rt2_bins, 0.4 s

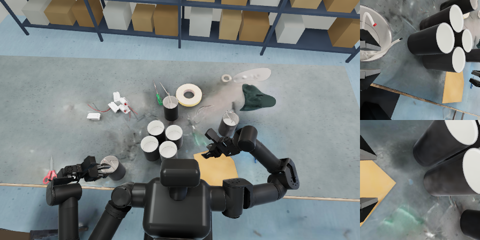R 295 -147 136, 13 52 -84, 85 -49 -17, 57. L 142 377 206, 30 -64 -71, -90 -43 0, 29. Camera -139 -14 1281, 49 2 -87, 5 -100 0

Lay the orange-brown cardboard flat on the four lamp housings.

0 171 115 86 91 134 46 116 128 128 128 128 128 128 186
